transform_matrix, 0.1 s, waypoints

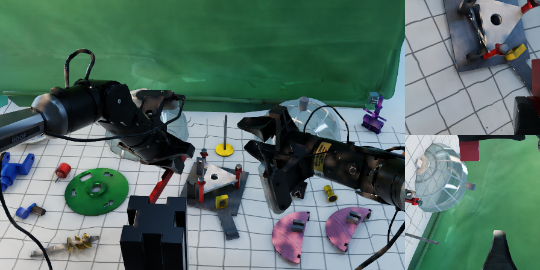R 332 -80 247, 62 75 -23, 2 28 96, 45. L 352 50 160, 33 -40 -86, -38 -89 26, 12. Camera -228 -36 718, 76 5 -64, 6 -100 0
right matrix: -0.788 0.023 0.615 0.332 0.596 0.281 0.753 -0.080 -0.156 0.960 -0.235 0.247; gripper: 0.045
left matrix: 0.866 -0.377 0.328 0.352 -0.236 -0.888 -0.395 0.050 0.440 0.265 -0.858 0.160; gripper: 0.012

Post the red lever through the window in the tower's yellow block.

right matrix: -0.860 -0.068 0.505 0.333 0.454 0.349 0.820 -0.054 -0.232 0.935 -0.269 0.231; gripper: 0.044
left matrix: 0.758 -0.551 0.350 0.341 -0.352 -0.797 -0.491 0.025 0.550 0.249 -0.797 0.189; gripper: 0.000
